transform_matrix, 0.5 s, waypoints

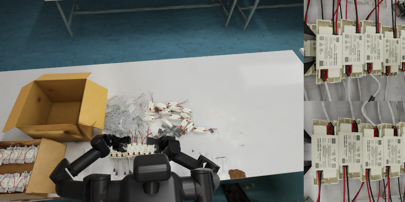R 323 -48 65, 4 35 -94, 100 -9 1, 27. L 342 183 68, -2 -40 -92, -100 8 -1, 27. Camera -106 1 1375, 55 -2 -83, -5 -100 0
right matrix: 0.081 0.996 0.035 0.323 0.934 -0.088 0.346 -0.048 0.348 0.005 -0.938 0.065; gripper: 0.027
left matrix: -0.074 -0.997 -0.021 0.342 -0.913 0.076 -0.400 0.183 0.401 -0.011 -0.916 0.068; gripper: 0.027

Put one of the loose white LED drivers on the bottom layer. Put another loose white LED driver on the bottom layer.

right matrix: 0.048 0.999 0.024 0.326 0.925 -0.054 0.377 0.046 0.378 0.004 -0.926 0.073; gripper: 0.026
left matrix: -0.095 -0.995 -0.042 0.342 -0.891 0.104 -0.442 0.241 0.444 -0.004 -0.896 0.072; gripper: 0.026
